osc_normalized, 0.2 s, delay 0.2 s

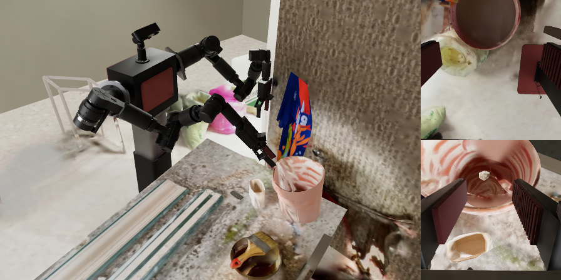R 690 -79 294, 54 34 -77, 46 -88 -6, 45. L 368 470 138, -1 1 -100, 0 -100 -1, 86. Camera 1206 -1297 1281, -46 68 -56, 83 56 0

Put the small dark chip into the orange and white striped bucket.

[-0.110, -0.185, 0.217, -0.004, 0.000, 0.003, -0.06, 0.000, 0.000, 0.000, 0.000, 0.000, 0.000, -1.00]
